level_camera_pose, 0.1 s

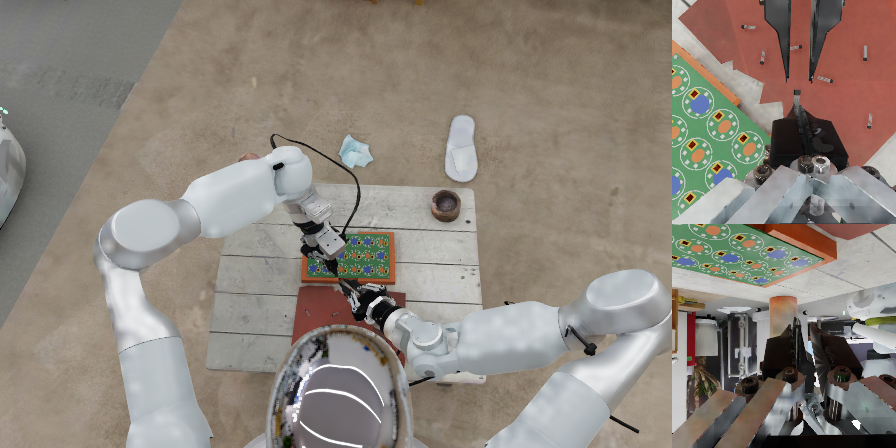R 8 1184 470, -56 49 66, -76 -1 -65, 12. L -9 1189 491, 31 87 -37, -77 0 -64, 2. Camera 1602, -1 89 46, 100 1 0
R502796367444549566424499435012 L498797373531587463423500436002

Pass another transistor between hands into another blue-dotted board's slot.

R502796368444549566424500435013 L498797373531587463423501436000
